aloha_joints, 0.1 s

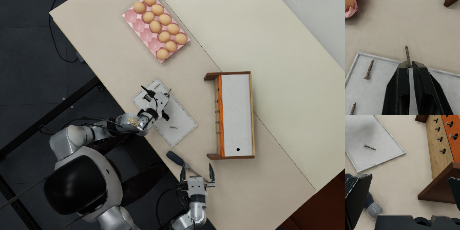R joints -7 -48 -10 -16 23 23 56, 282 -163 113, 50 71 -49, 85 -50 16, 82. L joints -24 1 -12 -18 -41 55 68, 335 104 43, 76 28 -59, 34 -94 0, 5. Camera 288 -3 1221, 2 3 -100, 83 -56 0
[-0.418, 0.024, -0.206, -0.311, -0.714, 0.956, 1.191, 0.07, -0.118, -0.837, -0.175, -0.286, 0.406, 0.402, 0.985, 1.00]

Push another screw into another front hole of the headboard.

[-0.520, 0.101, -0.201, -0.279, -0.799, 1.053, 1.051, 0.00, -0.118, -0.837, -0.175, -0.286, 0.406, 0.402, 0.985, 1.00]
